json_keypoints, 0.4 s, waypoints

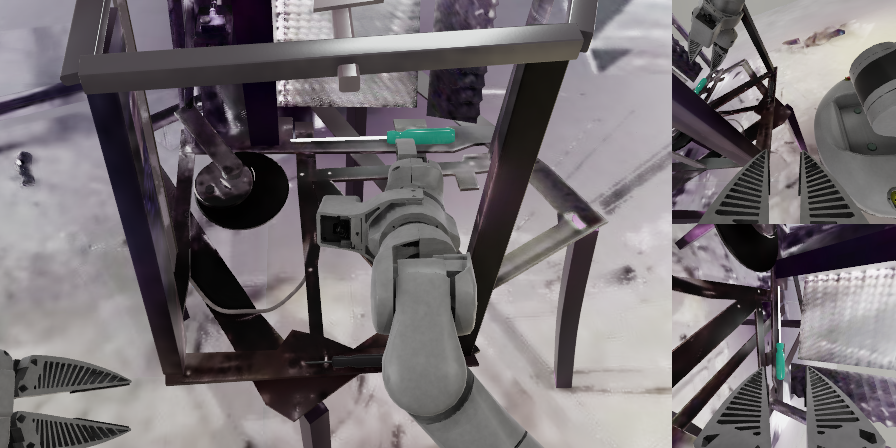R 657 -78 678, 83 -6 -55, 55 1 83, 50. L 364 240 661, 24 -70 -68, -96 -5 -29, 39. Camera 52 17 1448, 56 -1 -83, -2 -100 0
{"right": {"points": [557.4, -71.5, 743.6, 638.2, -78.7, 648.5, 676.6, -78.0, 706.6]}, "left": {"points": [335.6, 323.4, 742.4, 336.0, 238.6, 652.6, 392.3, 241.3, 669.6]}}

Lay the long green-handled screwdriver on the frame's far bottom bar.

{"done": true}
